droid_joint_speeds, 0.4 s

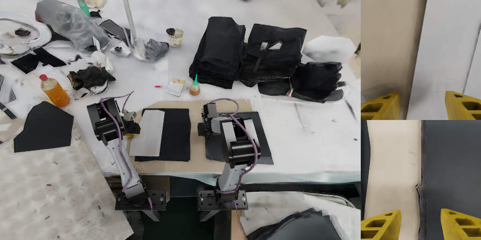R joints 7 102 45 -12 1 3, 342 -130 61, 36 3 -93, 7 -100 -1, 39. L joints 22 131 81 -53 22 29, 341 248 25, -5 -42 -90, -5 -90 43, 41. Camera -151 19 1009, 51 -1 -86, 0 -100 1

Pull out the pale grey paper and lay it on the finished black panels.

[0.00, 0.00, 0.00, 0.00, 0.00, 0.00, 0.58, -0.05, -0.03, -0.06, 0.05, 0.02, -0.06, 0.56]
